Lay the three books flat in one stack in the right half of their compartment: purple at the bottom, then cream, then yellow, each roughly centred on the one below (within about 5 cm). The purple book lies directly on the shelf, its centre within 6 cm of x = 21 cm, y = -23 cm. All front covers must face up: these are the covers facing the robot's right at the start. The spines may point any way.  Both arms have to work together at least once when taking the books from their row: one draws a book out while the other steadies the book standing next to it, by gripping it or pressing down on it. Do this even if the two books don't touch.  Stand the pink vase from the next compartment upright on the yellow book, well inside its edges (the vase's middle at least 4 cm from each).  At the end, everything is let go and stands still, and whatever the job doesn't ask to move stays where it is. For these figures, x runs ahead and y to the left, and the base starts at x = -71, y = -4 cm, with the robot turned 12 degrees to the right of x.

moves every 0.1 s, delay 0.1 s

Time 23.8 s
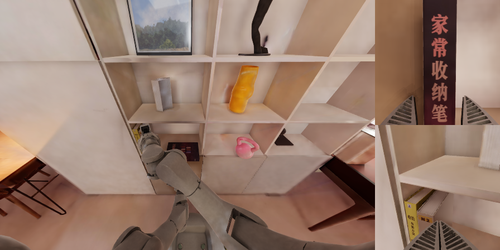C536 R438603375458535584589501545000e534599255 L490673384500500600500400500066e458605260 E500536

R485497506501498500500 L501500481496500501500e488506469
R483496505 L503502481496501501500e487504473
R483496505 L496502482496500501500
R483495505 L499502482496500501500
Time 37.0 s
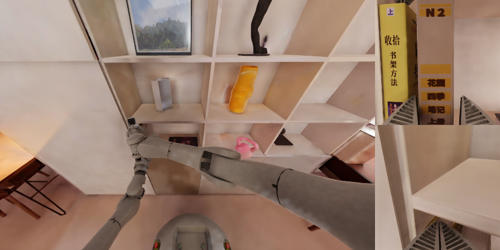C536 R410607399454533582588500548000e525576289 L423644396487500599599501513056e419601243 E500536

R500506497 L502501501500500499460
R500506497 L502501501500500499460
R500506497 L503501501500500499460
R500506497 L503500501
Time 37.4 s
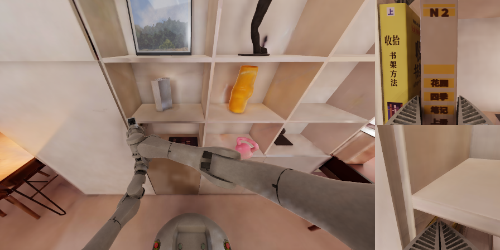C536 R410607399454533582588500548000e525576289 L423644397487500599599500513052e419601243 E500536

R500506497 L502499501
R500506497 L502498501
R500506497 L502497500
R500506497 L501497500
R500506497 L500497500
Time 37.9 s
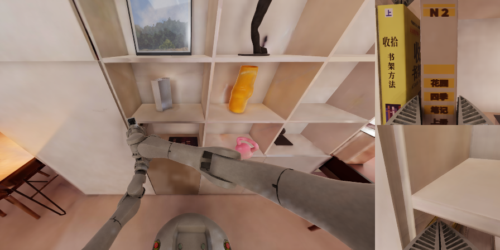C536 R410607399454533582588500548000e525576289 L424643397487500599599500513052e419601243 E500536

R500506497 L500497500
R500506497 L500497500
R500506497 L499497500
R500506497 L499497500
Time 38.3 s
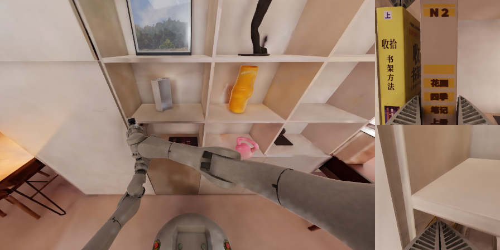C536 R410607399454533582588500548000e525576289 L424642397487500599599500513052e419601242 E500536

R500506497e504500503 L499498499
R500506497e504500503 L498499500
R500506498 L498499500
R500506498 L498499500
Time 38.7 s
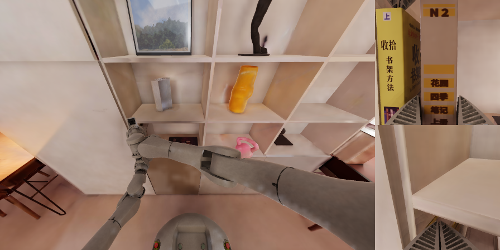C536 R410607399454533582588500548000e525575290 L424642397487500599599500513052e419601242 E500536

R500506498 L498498500
R500506497 L498498500
R500506497 L498498500
R499506497 L498499500
R499506497 L498499501
R500506497
R500506497
R500506497 L499498501
R500506497 L499498501
R500506497 L500498495
R500506497 L501498489
R499506497 L502500484
R499506497 L502500484
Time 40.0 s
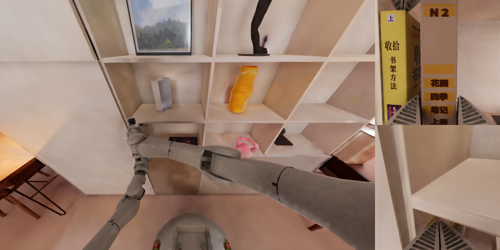C536 R410607399454533582588501548000e525575290 L424642394487501599599499513052e418600240 E500536

R500506497 L502498484
R500506497 L502498484
R500506497 L503498484
R500506497 L503498484500501500490
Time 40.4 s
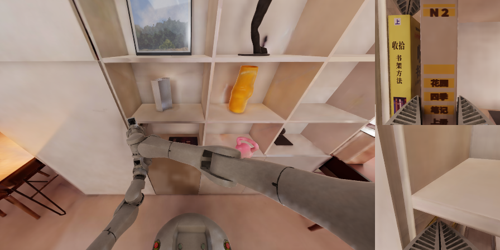C536 R410607399454533582588501548000e525575290 L425642389487501599599499513052e418600235 E500536

R500506497 L504498485
R500506497 L504499485500502501490
R499506497 L505499485
R499506497 L506498484
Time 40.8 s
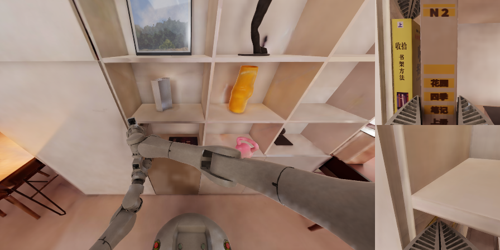C536 R410607399454533582588501548000e525575290 L426642382488501599599500512052e417599230 E500536

R500506497 L506498484501501500490
R500506497 L506499485
R500506497 L507499485501502500490
R500506497 L507498485
